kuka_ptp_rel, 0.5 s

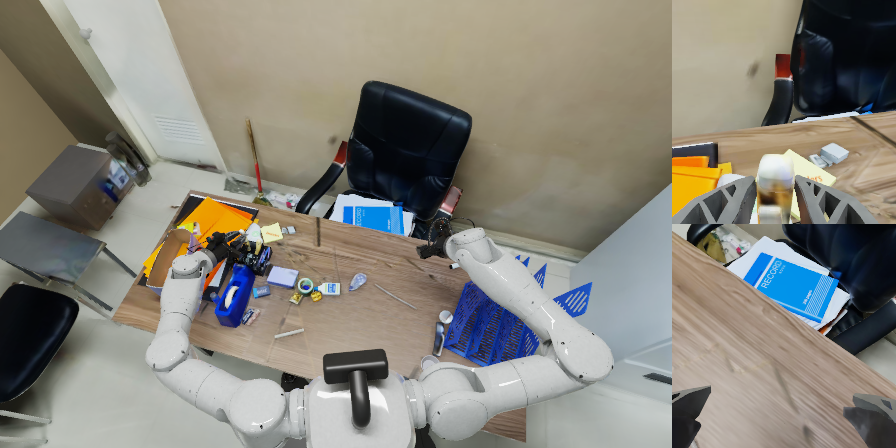R joints -126 10 131 -115 117 53 -24, 463 -299 247, 55 14 -82, 28 -96 2, 79. L joints 21 -31 -2 -53 -78 -2 -38, 632 347 137, 75 -54 -38, -57 -82 5, 20. Camera -91 33 1284, 54 -3 -84, -8 -100 -2

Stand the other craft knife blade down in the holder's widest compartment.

L: PTP_REL {A1 1.37, A2 -1.51, A3 0.20, A4 2.37, A5 -0.23, A6 -1.71, A7 -0.56}
L: GRIP(0.0)
